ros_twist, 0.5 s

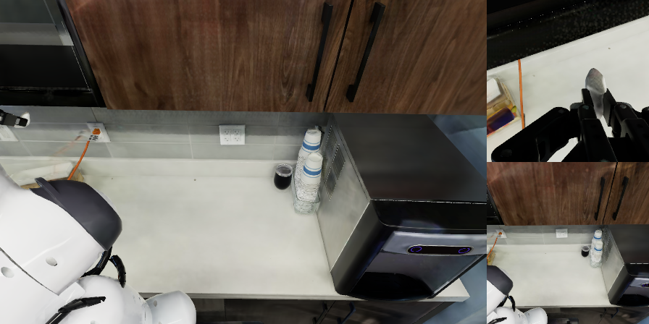R 431 364 606, 64 -24 -73, -38 -92 -4, 16. Camera -150 -208 1004, 73 -2 -68, -1 -100 2

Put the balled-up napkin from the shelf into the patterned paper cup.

twist: {linear: {x: -0.011, y: -0.005, z: -0.148}, angular: {x: 0.17, y: 0.27, z: -0.33}}
gripper: {position: 0.000}
